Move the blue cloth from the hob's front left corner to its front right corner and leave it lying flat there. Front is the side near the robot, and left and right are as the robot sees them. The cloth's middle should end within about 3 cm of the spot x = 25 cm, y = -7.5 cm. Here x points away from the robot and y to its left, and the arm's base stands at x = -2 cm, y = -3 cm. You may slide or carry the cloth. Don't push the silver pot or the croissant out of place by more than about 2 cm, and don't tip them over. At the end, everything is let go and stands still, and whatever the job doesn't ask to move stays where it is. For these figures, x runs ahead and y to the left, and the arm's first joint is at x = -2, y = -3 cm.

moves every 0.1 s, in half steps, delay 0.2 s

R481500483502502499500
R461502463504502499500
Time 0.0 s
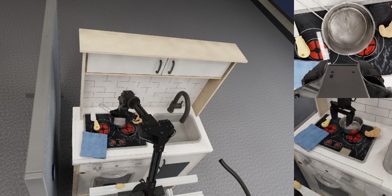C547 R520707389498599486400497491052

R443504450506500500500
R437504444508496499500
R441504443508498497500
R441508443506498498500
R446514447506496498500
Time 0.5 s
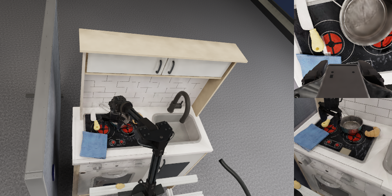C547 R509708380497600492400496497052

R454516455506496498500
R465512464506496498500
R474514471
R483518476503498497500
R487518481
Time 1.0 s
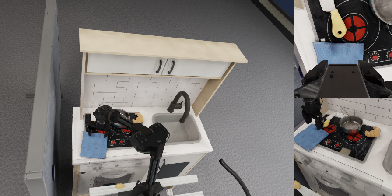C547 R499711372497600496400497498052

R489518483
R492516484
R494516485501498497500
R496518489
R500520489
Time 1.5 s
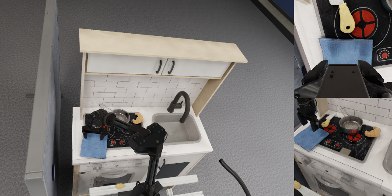C547 R496713370496600499400496498052

R501520491
R503516490
R501510491
R502506493
R502506493
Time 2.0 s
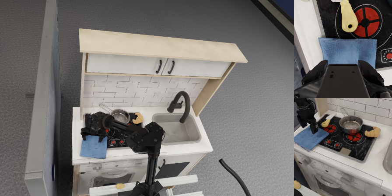C547 R495716369496600500400496499052

R502504493
R502506493
R502504493
R502506493
R502504493
R502504493
R502504493
R502504493
R502504493
R502504493
R502504493
R502504495
R501504497
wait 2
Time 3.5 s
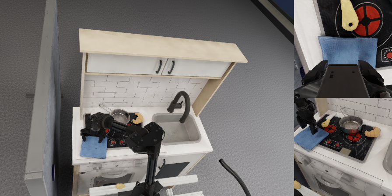C547 R495716368497600500400497498052

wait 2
R501506497
R502512499502500499500
R500514500
R499514498
R499516498
R500514500
R502514499
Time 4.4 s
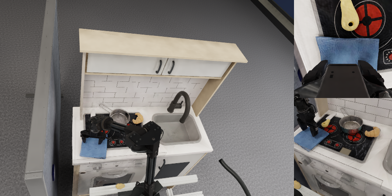C547 R495719368497600501400497498052

R500516500
R500518500
R500500500
R500500500500500500500
hold
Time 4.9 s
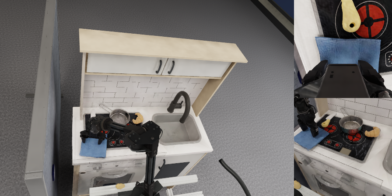C547 R495720369496600502400496498052

R502504499
R502512493497500499500
R504518488495500498500
R513516489
R522514490497496497500
R539514490497494497500
R554512491495494498500
R571514495494496496500
R582514502493498494500
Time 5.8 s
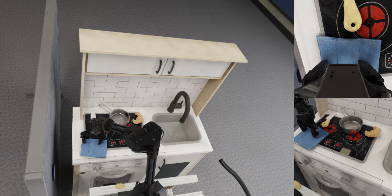C547 R496720368494600504401495492052

R584514503492498495500
R585514505492500496500
R583514506492500496500
R583514506492500496500
R582516504492500496500
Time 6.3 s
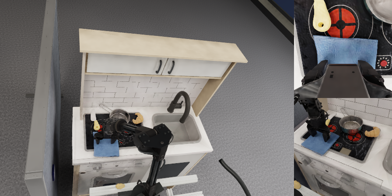C547 R512720371496600505402497481051

R584514503492500496500
R582514504492502496500
R582514502492506496500
R581514500493508498500
R581514500491508499500
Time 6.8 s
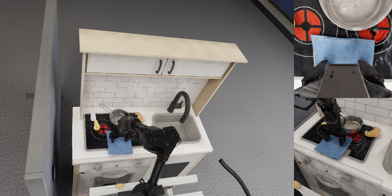C547 R526720376497600505403498476051

R581514500491508499500
R577514501493508498500
R569514502493508498500
R563514502493506498500
R549514499491506499500
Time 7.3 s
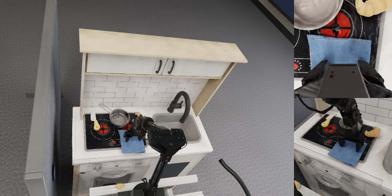C547 R542720379498600506403500477051

R537514497492506501500
R523502500494504500500
R515492505494504500500
R510470503496504500500
R508450504
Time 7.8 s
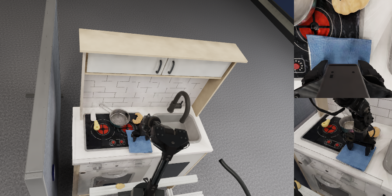C547 R548720379499600503402500478052

R507430508
R506418515506502500500
R505436513506502500500
R506454511506502500500
R505474507
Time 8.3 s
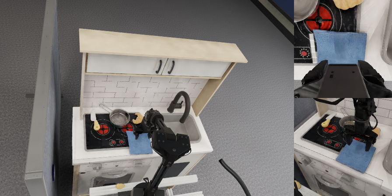C547 R548710378499600497402498478052

R505482509
R505488509
R505490507
R505490507
R507490506
R505490507
R507490506
R505490507
R505490507
R505490507
R505490507
R505490507
R505490507
R505490507
R504492505
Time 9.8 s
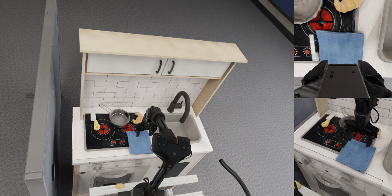C547 R548707378499600498402499478052

R503496503
hold
hold
hold
hold
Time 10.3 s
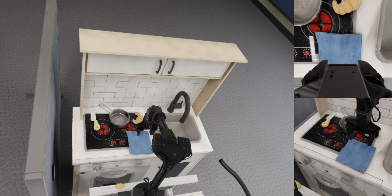C547 R549706379499600499402499479052

hold
hold
hold
hold
hold
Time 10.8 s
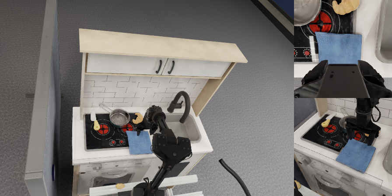C547 R549706379499600499402499479052

hold
hold
hold
hold
hold
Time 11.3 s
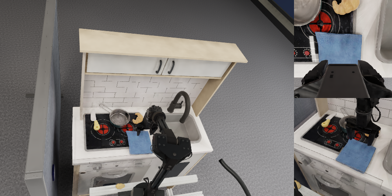C547 R549706379499600499402499479052

done
